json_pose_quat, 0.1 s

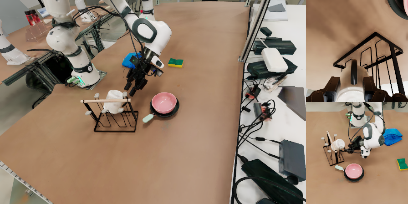R 444 -117 127, -37 -66 -65, 87 -50 0, 36. Camera 838 -531 641, -35 56 -75, 91 41 -12
{"arm": {"position": [0.444, -0.117, 0.127], "rotation": [0.212, 0.786, 0.455, -0.361], "gripper": 0.036}}

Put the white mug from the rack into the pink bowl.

{"arm": {"position": [0.433, -0.139, 0.090], "rotation": [0.208, 0.789, 0.450, -0.363]}}
